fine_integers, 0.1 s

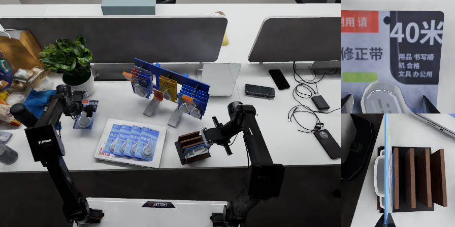R 283 -218 158, -8 50 -86, 94 31 10, 2. L 473 403 66, 37 -7 -93, -6 -100 5, 69. Camera -103 -48 987, 54 0 -84, 3 -100 1
28318,-21816,15751,-15660,-22277,-5370,203,47294,40309,6565,30217,-726,5817,6859

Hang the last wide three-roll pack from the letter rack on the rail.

28327,-21824,15758,-15660,-22279,-5361,0,47220,38710,9321,29407,-688,8429,2705
